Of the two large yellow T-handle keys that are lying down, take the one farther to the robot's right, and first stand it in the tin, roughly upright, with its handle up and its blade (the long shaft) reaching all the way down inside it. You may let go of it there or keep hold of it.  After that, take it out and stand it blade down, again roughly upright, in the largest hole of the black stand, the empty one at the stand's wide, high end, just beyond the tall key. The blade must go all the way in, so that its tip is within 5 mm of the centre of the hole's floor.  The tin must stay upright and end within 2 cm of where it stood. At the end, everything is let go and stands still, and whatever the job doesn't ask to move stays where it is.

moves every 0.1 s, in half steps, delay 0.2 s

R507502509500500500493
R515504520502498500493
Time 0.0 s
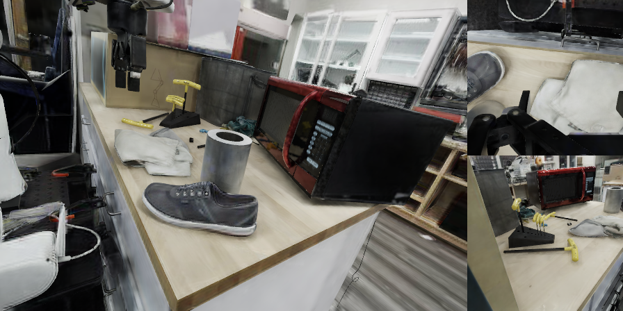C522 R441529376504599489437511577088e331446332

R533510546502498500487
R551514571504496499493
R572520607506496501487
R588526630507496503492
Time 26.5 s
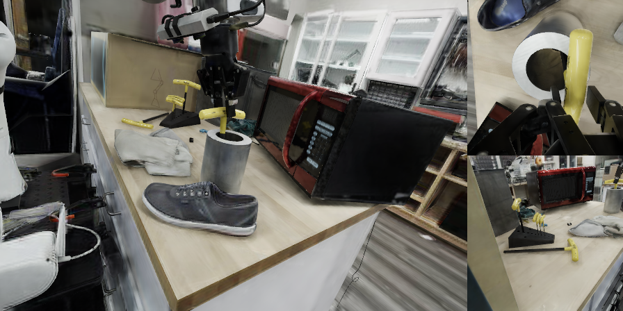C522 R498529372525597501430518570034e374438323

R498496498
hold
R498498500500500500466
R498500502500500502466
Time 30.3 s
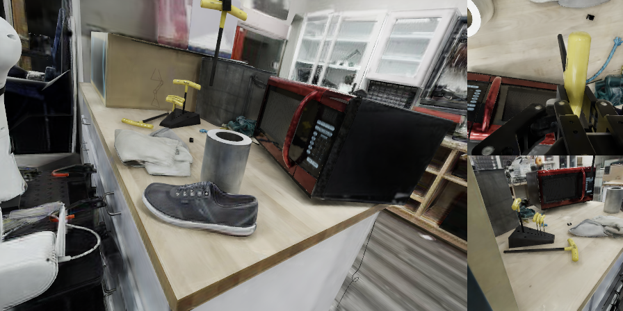C522 R483471423517597514462493592020e378432342

R461502686516536496490
R463496687516536496490
R466492691515536494490
R466492693513536494490
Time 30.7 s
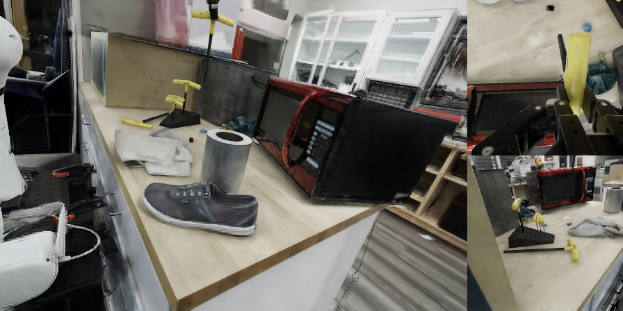C522 R473473451520597517479488597020e379431353

R466492695513536494490
R469492697513536494490
R469490701515536494490
R471490702515536494490
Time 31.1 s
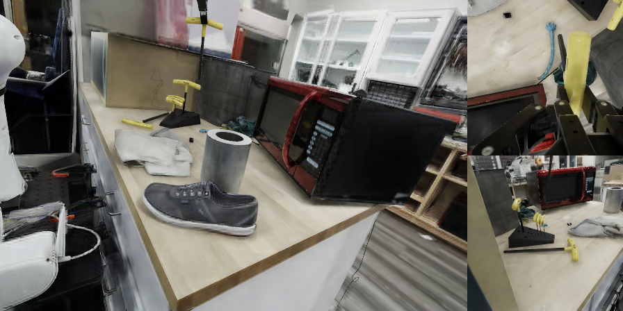C522 R464474479524596517495483599020e381432368

R476498690514534496490
R482508677512532496490
R495534642506528499490
R505552617500524500490
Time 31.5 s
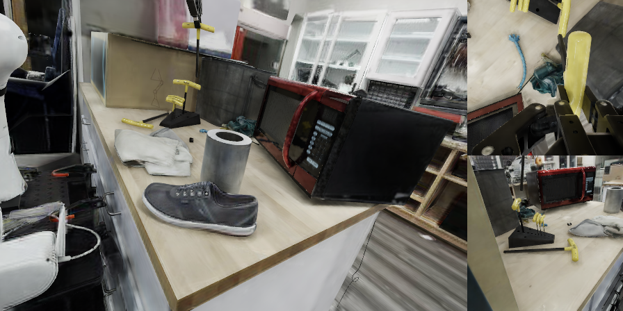C522 R455476506527594519511478597020e383437387

R518578580496518501490
R525596557494514501490e529552571
R530606538492512503490e528544554
R533610530492512503490
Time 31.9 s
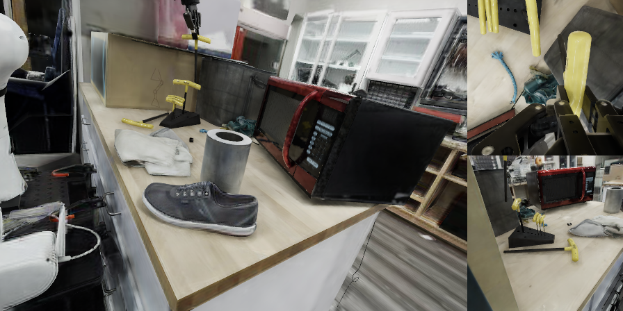C522 R453488520527595514521480596020e385445402

R540596522494510501490
R538584523496508501490
R532558522
R527536520502504500490
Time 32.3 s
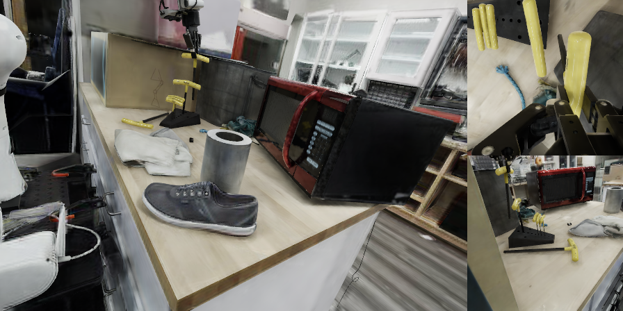C522 R454506523524597506527488596020e388450409

R523512517
R520498513506502499490
R520490509506500499490
R519488507506500499490
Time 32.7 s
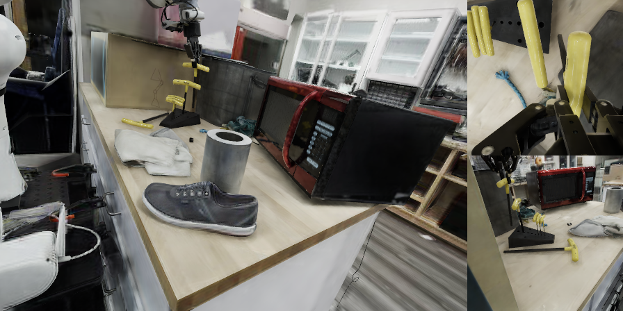C522 R456512524523597504528490595020e389453412

R519488505506500499490
R517490506
R515494504
R511496504
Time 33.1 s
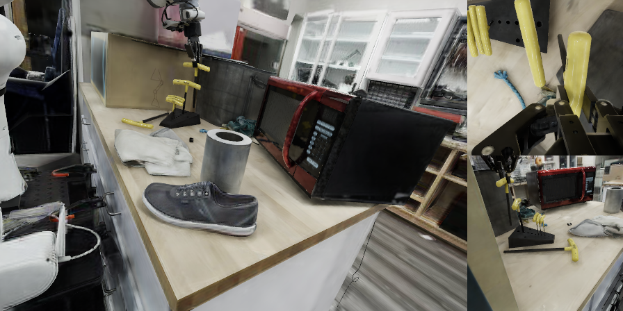C522 R457511525523597504528489595020e390453412

R505498503
hold
hold
hold
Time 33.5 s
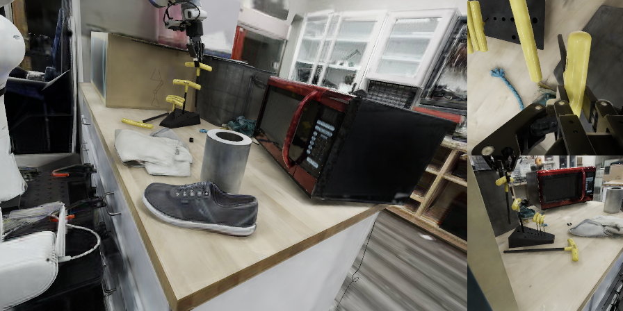C522 R458511525524597506529487595020e390454412

hold
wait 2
R490504498494498501490
R482504499488498504490
R465510495479498505490
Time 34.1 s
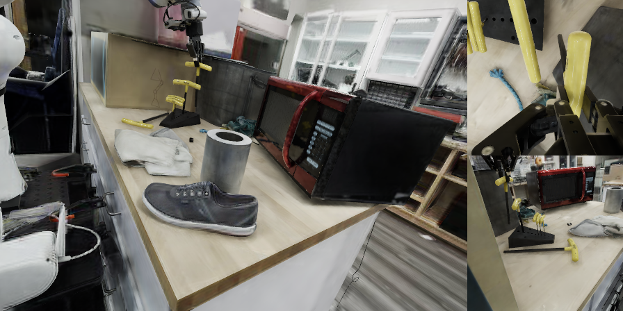C522 R458511525524597506528487595020e390454413

R453512495471498508490
R458514492475498506490
R470516490482500503490
R484518488490500499490
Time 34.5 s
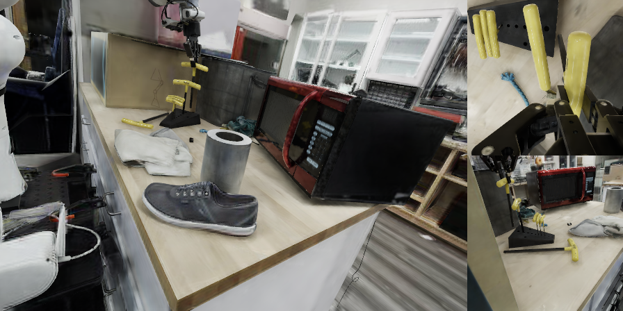C522 R452512524520598497527498596020e390457415

R491514481492502499490
R493508481494502499490
R493506481
R493504481
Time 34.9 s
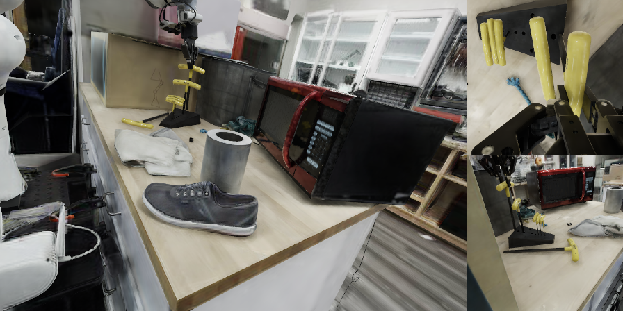C522 R451515524519598494527500596020e390459417

R493502483
R493500483
R494498485
R494498485
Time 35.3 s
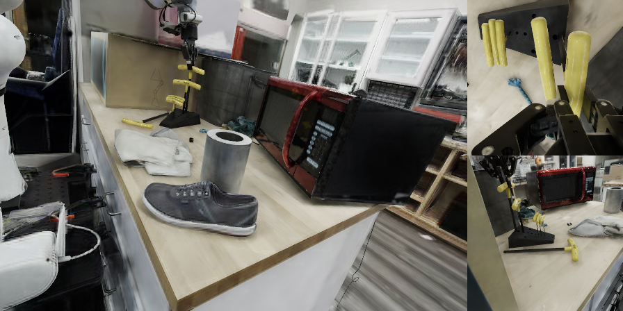C522 R450516524519598494527501596020e390459417

R496498484
R498496484
R500496488
R502496490
R503498495
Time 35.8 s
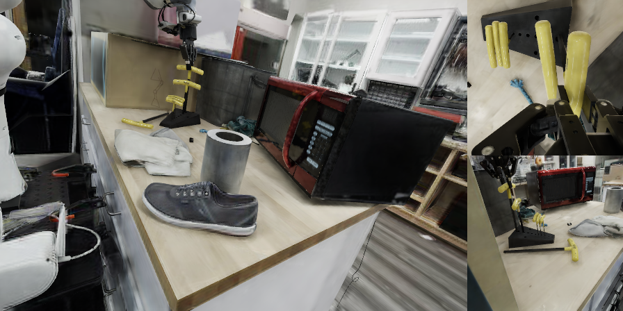C522 R449516522519598493526502596020e390458417

hold
hold
hold
hold
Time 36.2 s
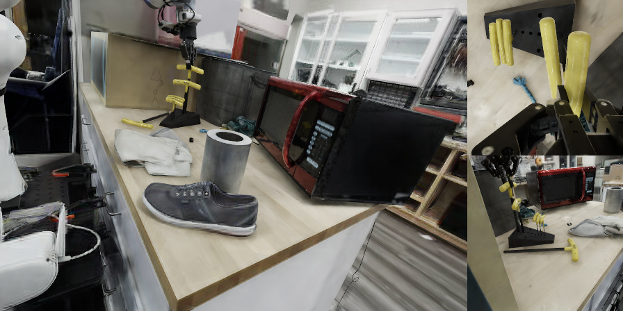C522 R450515521519598492527502596020e389457416

hold
R502504502
R503508504
R503510504
R503510504
R503508506
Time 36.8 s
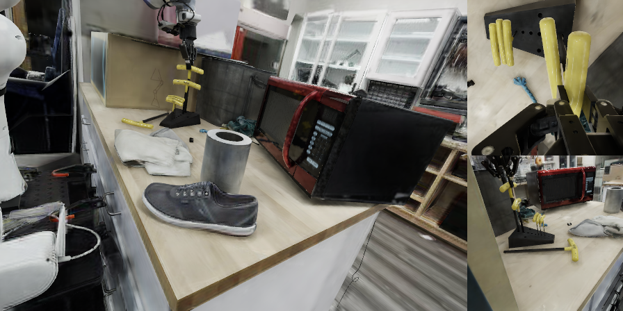C522 R450516521519598492527502596020e389457416

R503508508
R504506512
R504506514
R504506516
R503504518
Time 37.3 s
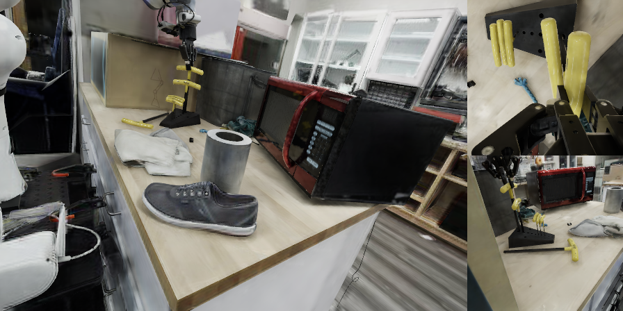C522 R450516521519598491528503596020e389457416

R505502518
R505502519
R509502517
R511504517
R508506515
R506508513
R506510511
R506514511
R505518509
R505522507
R505528507
R505534507
R500500500
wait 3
R500498500
R500494500
R500492502
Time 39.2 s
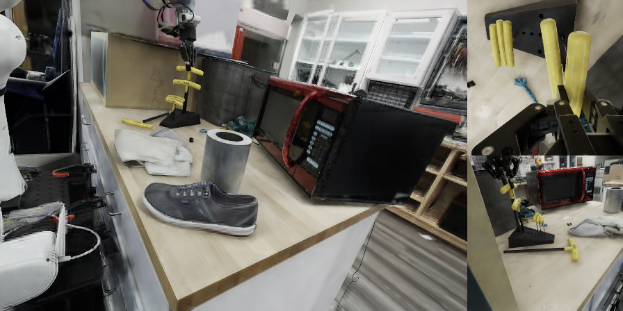C522 R449517521519598491528503596020e389457416

R500488502
R503490504
R503492506
R503494506
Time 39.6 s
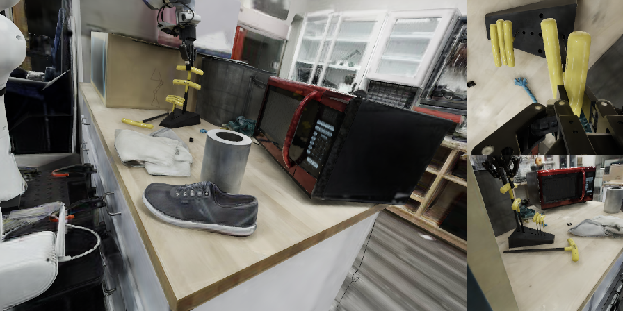C522 R449516521520598492528503596020e389457416

R503494506
R503494506
R503494506
R503494506
R503496506
R503498504
hold
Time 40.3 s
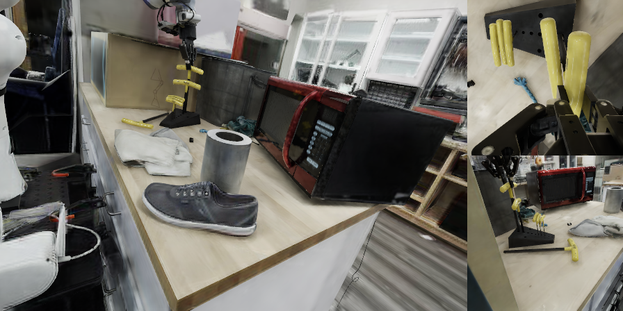C522 R450515521520598492528502596020e389457416

hold
hold
hold
hold
hold
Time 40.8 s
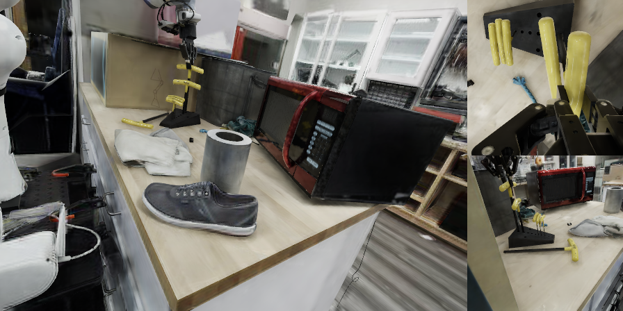C522 R450515522520598492528502596020e389457416

hold
hold
R500504500
R500508500
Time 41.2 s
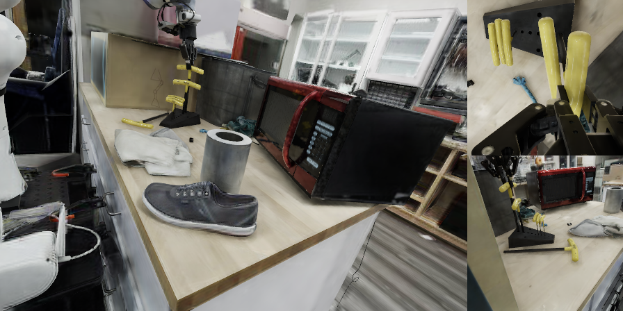C522 R450516522520598492528502596020e389458416

R500510500
R500510500
R500508500
R500506502
R501504504
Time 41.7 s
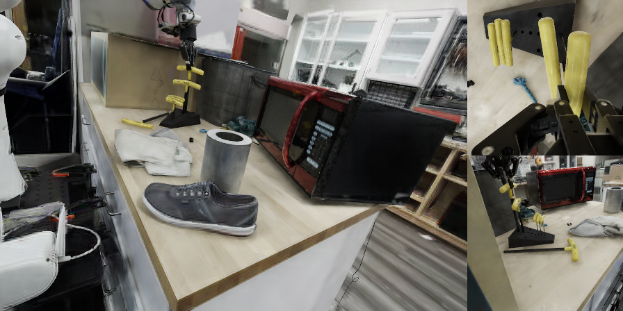C522 R450517522520598491528503596020e389458417

R499504508
R499502510
R500502512
R499502510
R501502508
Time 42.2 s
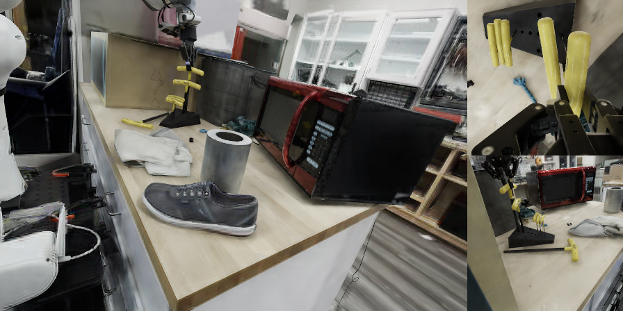C522 R450517522520598492528503596020e390458417

R503502506
R505502505
R503504504
R498506502
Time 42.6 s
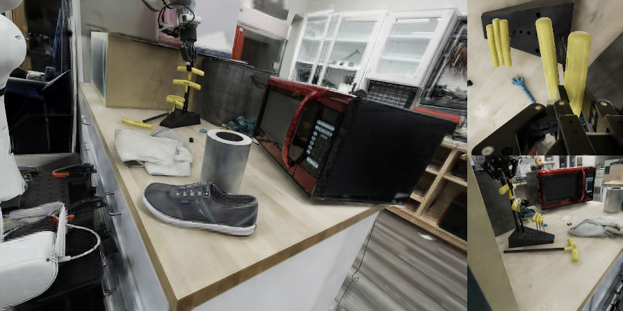C522 R450517522520598491528503596020e390459418

R498508500
R498510500
R498514498
R496518499
R495522497
R496526499
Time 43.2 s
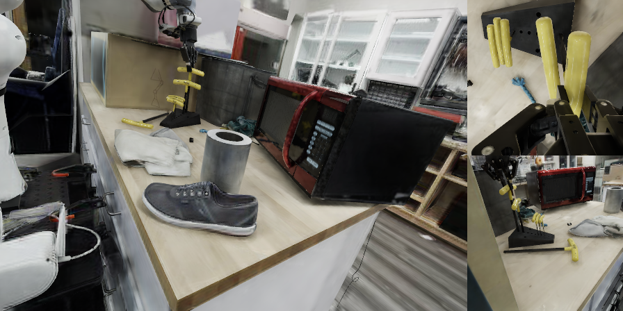C522 R450518522520598491528503596020e390459418

R495524497
R495524497
R494524499
R493522497
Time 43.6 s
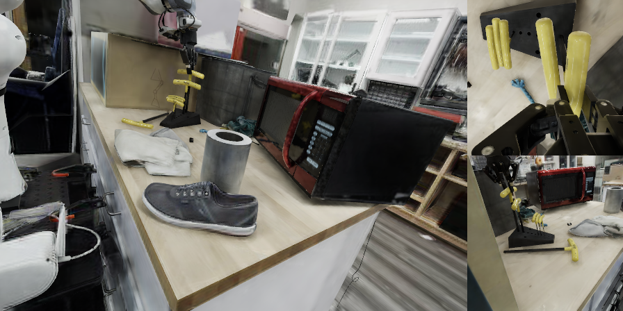C522 R451521522520598491528503596020e390459418

R493524497
R493524497
R491522497
R491520497
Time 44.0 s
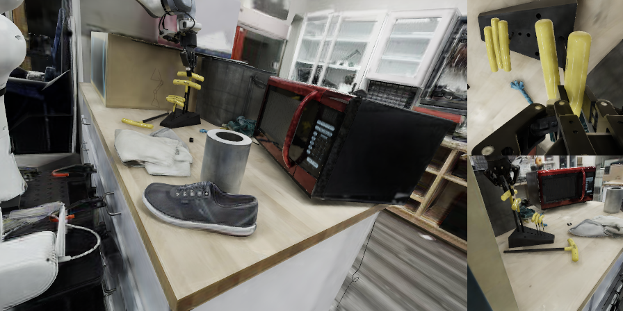C522 R451524522520598491527504596020e390459418

R491520497
R491518497
R490518498
R490512498
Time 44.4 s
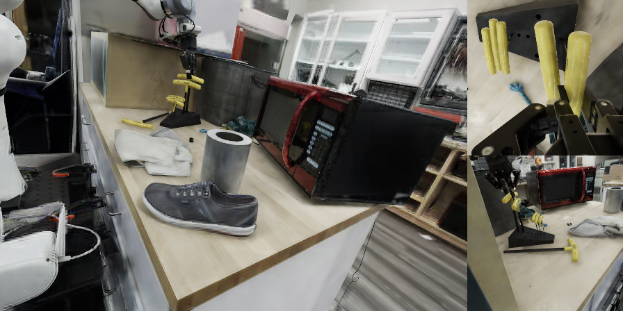C522 R451526522520598491527504596020e390459418

R490508498
R490506499
R490506499
R490506499
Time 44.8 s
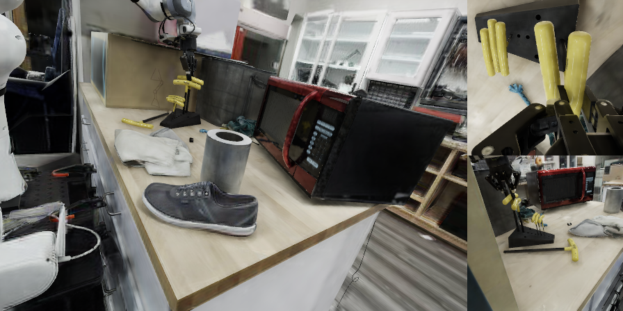C522 R451527522520598491527504596020e390459418

R490506498
R490506498
R490506498
R492506499
R492506499
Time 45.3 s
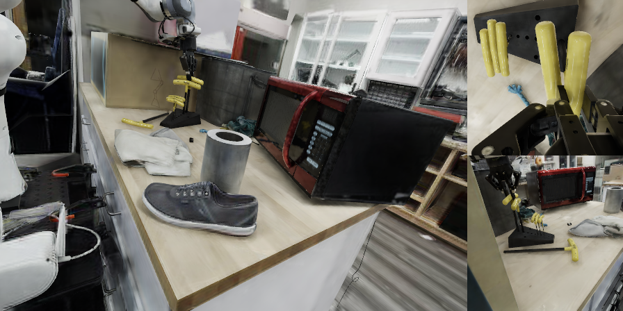C522 R451527522520598492527502596020e389458417

R496506499
R498506498
R500506498
R500506498
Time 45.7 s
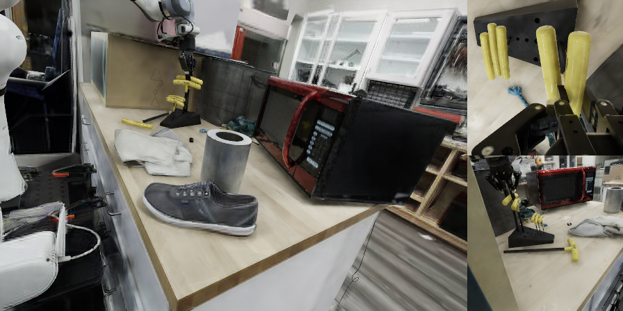C522 R450527522520598493527501596020e389457416

R500500498
R500494498
R500494498498500500514
R500494498498500500508
R500494498498500500508
R502494498498500500508
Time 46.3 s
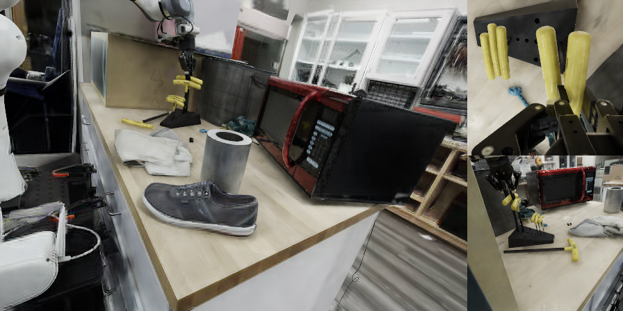C522 R450527522520598493527501596021e389457416

R506492497
R508492497
R508492497
R508492497
R508492499
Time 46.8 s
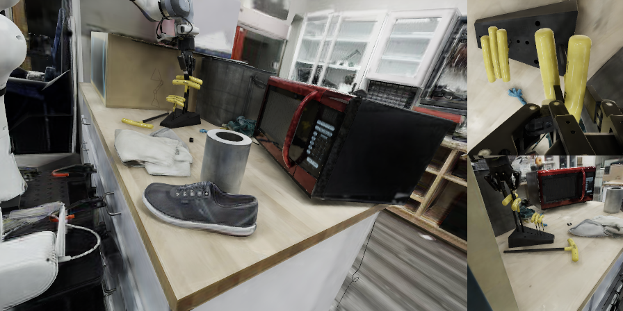C522 R449527522519598492527502596028e389457416

R508492501
R507494503
R505490503
R503484504
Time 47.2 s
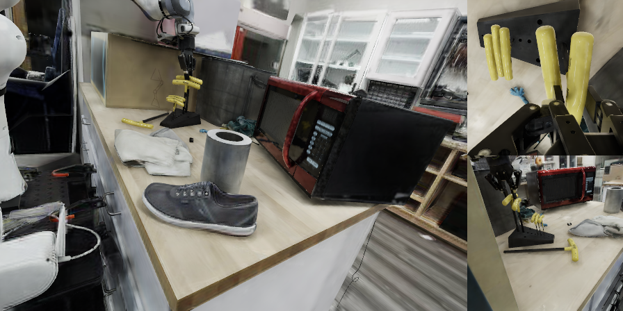C522 R450526522519598492528502596028e389457416

R497464494500498500540
R493444483500498500540
R482422462500498500540
R473404443500498500540
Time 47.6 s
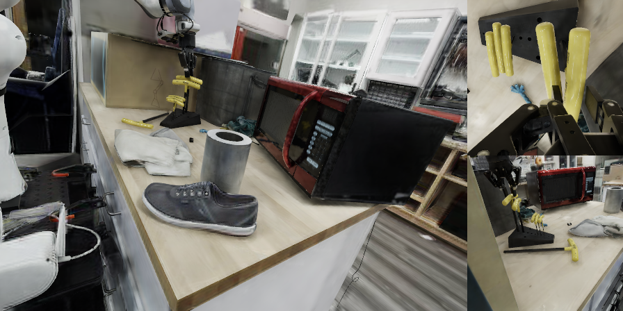C522 R450523521520598492528502596040e389456415

R469414440500496500538
R467432442500496502529
R471468456498496502520
R479494469498496502511
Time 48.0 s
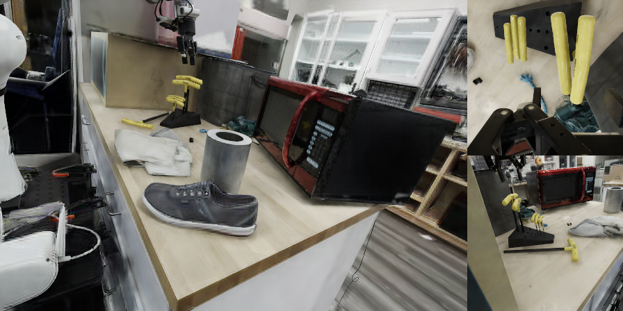C522 R448508516520598493529501596076e388452411

R485510480
R488514488
R488512490
R489508492
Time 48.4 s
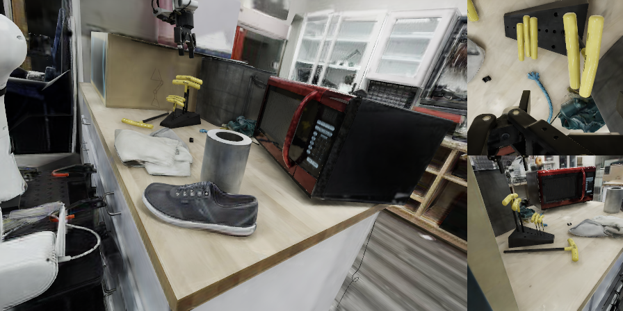C522 R447507513519598492529502596087e386449407

R491506493
R495502497
hold
hold
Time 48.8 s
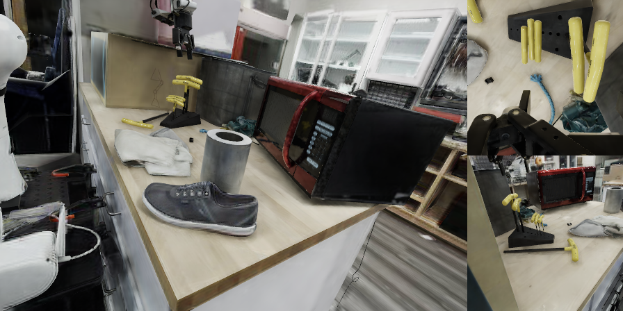C522 R445508512519598492528503596087e386448406

R504500501
R503500504
R501500504
R501500504
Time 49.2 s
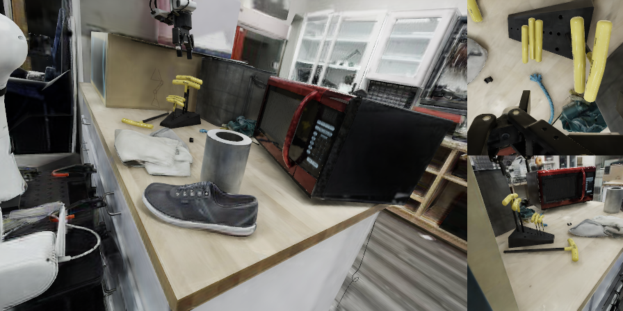C522 R445507511519598492527502596087e385447406

R501500504
hold
hold
hold
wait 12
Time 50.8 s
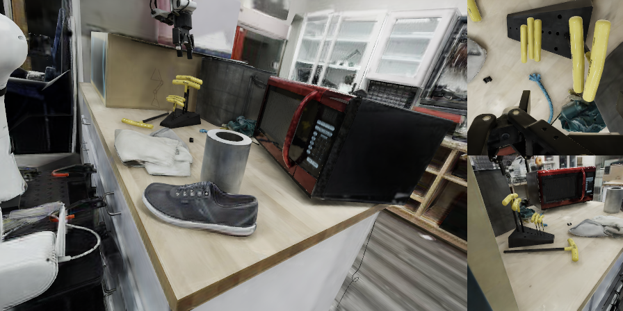C522 R445507512520598493527502596087e385447406

hold
hold
hold
hold
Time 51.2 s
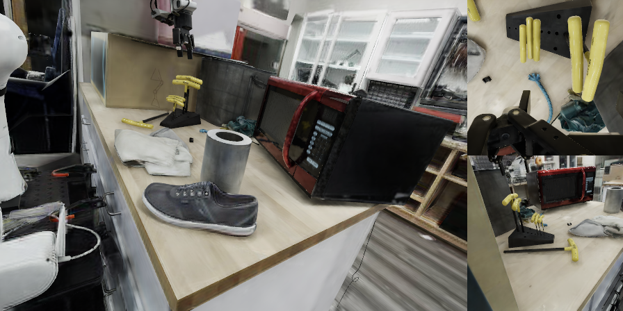C522 R445507512520598493527502596087e386447406

hold
